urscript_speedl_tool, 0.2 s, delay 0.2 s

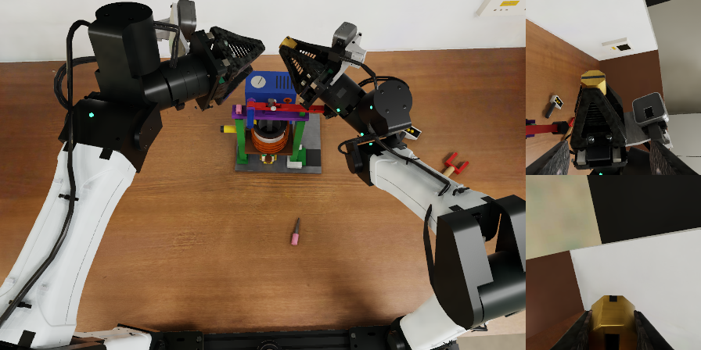R 48 443 404, -76 -28 59, 55 21 81, 24. L -16 400 348, 79 26 56, 35 -93 -6, 53. Camera 787, 1 93 37, 100 -1 0

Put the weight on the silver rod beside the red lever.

speedl(in_tool([0.001, -0.002, 0.001, 0.00, 0.00, 0.00]), a=5) # right
rq_move(255) # right
speedl(in_tool([-0.007, 0.006, 0.020, 0.00, 0.04, -0.01]), a=5) # left
rq_move(118) # left
